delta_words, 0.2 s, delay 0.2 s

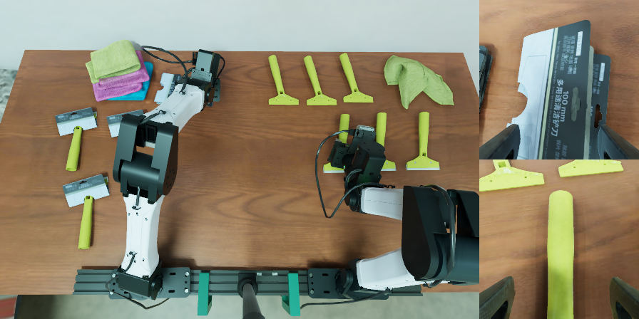R 332 742 319, 15 57 81, 98 0 -18, 66. L -110 744 512, -12 79 60, 99 12 4, 52. Camera 794, 1 94 34, 100 -1 0

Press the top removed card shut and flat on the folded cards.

R up 34 near 3 tipaway 1 open 1 L right 19 down 17 away 7 tipaway 2 cw 1 tipright 15 close 1
